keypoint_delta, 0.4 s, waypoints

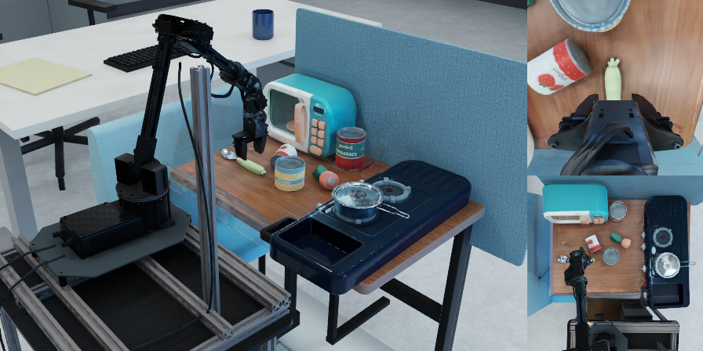R -30 644 1299, -1 100 1, -76 0 -65, 40. Camera 693, 0 48 88, 100 0 0

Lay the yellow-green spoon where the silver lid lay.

R496509505505500501496500498
